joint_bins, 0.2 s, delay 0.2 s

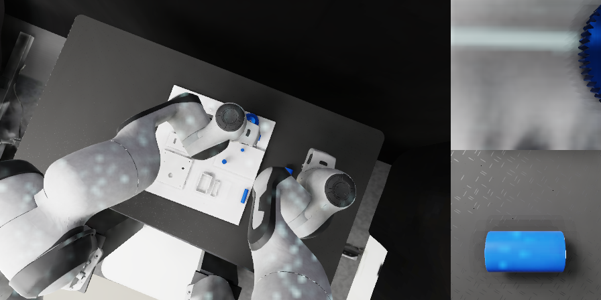R joints 9 17 -22 -139 14 153 -70, 475 -371 97, -1 0 -100, 100 0 -1, 77. L joints -25 44 -8 -101 10 145 6, 548 -104 29, 0 0 -100, 1 -100 0, 35. Camera 448 -132 910, 4 2 -100, 35 -94 0

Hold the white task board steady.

127 135 133 129 133 133 127 255 130 120 127 123 127 125 129 124
